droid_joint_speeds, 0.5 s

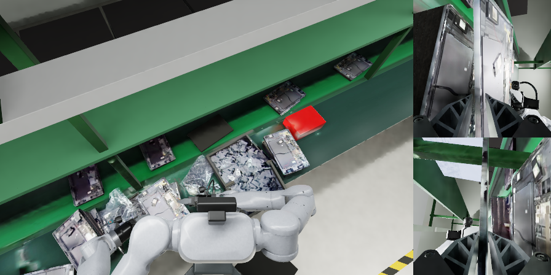R joints -50 -52 -13 -105 120 2 24, 181 164 169, 1 100 -4, 6 -4 -100, 8. L joints 172 -59 -130 -108 -82 45 -54, 115 308 163, 62 -68 -40, 22 -34 92, 14. Camera -83 20 1292, 48 1 -88, 0 -100 -1

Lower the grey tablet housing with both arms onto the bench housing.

[-0.11, 0.03, 0.00, -0.01, -0.10, -0.03, 0.02, 0.97, -0.20, 0.52, 0.08, 0.29, 0.28, 0.05, -0.34, 0.87]
